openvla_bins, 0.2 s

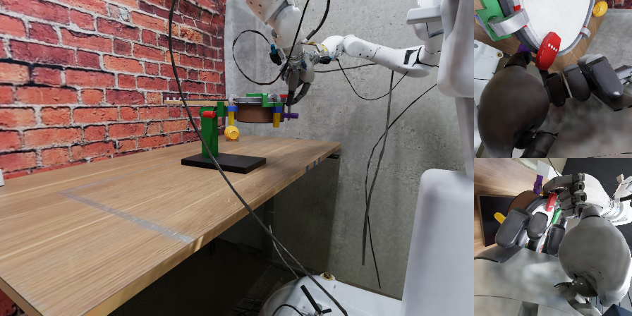R 205 -298 889, -1 66 -75, 88 -36 -32, 26, tips -64 -145 228, -60 -178 227, -30 -140 134, -6 -137 139, 10 -146 127. L 168 -171 848, -38 75 53, 51 -31 81, 11, tips -54 160 215, -53 178 215, -28 153 120, -7 157 116, 12 161 110. Camera 242, 0 -98 -22

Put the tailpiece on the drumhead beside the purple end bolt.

128 128 128 128 128 128 77 128 128 128 128 128 128 128 128 128 128 128 128 128 128 128 128 128 128 128 128 128 50 127 126 129 127 130 129 128 128 128 128 128 128 128 128 128
